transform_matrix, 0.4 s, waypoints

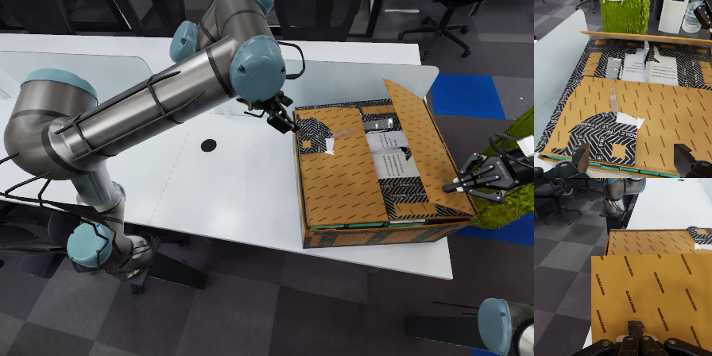R 271 -308 312, -16 70 -70, 98 22 0, 0. L 385 84 395, 23 -60 -77, -93 -36 0, 87. Camera -62 20 879, 46 18 -87, 19 -98 -10
right matrix: -0.153 0.976 -0.157 0.271 0.682 0.219 0.698 -0.308 0.715 0.000 -0.699 0.312; gripper: 0.000
left matrix: 0.275 -0.934 0.227 0.385 -0.717 -0.357 -0.598 0.084 0.640 0.001 -0.768 0.395; gripper: 0.087

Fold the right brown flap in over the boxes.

right matrix: -0.160 0.976 -0.149 0.267 0.717 0.219 0.662 -0.293 0.678 -0.001 -0.735 0.280
left matrix: 0.270 -0.934 0.235 0.385 -0.711 -0.357 -0.606 0.084 0.650 -0.004 -0.760 0.395; gripper: 0.088
